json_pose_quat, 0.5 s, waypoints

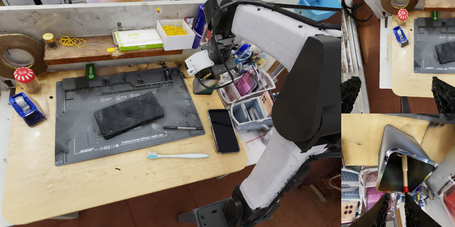R 414 -319 121, 21 -32 -93, 98 12 17, 23. L 274 285 327, 50 2 -87, -1 -100 -2, 94. Camera 53 2 565, 45 -25 -86, -27 -95 13
{"right": {"position": [0.414, -0.319, 0.121], "rotation": [0.187, 0.660, 0.726, -0.050], "gripper": 0.023}, "left": {"position": [0.274, 0.285, 0.327], "rotation": [0.010, -0.966, 0.006, -0.258], "gripper": 0.094}}

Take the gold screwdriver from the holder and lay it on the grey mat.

{"right": {"position": [0.423, -0.327, 0.127], "rotation": [0.210, 0.660, 0.720, -0.048], "gripper": 0.022}}
